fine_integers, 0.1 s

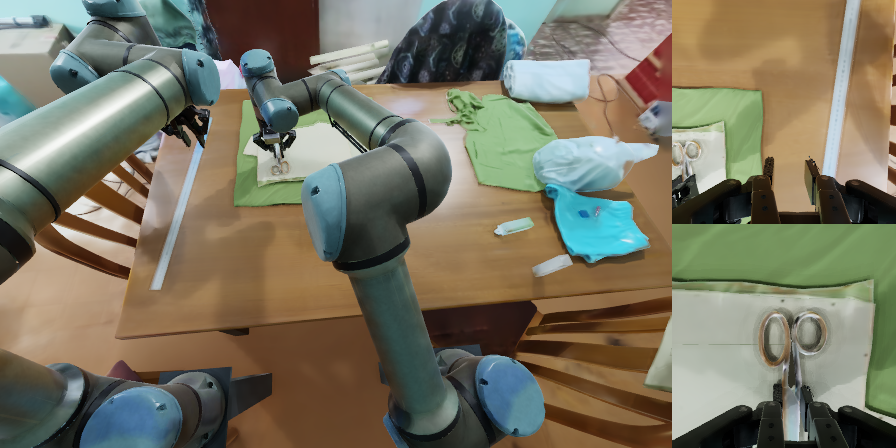R 701 116 32, 0 0 -100, -9 100 0, 18. L 607 304 200, 0 0 -100, -1 100 0, 31. Camera 73 0 757, 44 -7 -90, -8 -100 3
70135,11557,3183,1478,-31345,67,1766,60729,30370,20039,-124,31395,6,3052

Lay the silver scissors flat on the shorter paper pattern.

70173,11563,3165,1458,-31353,73,0,60732,30349,20034,-123,31397,9,3049
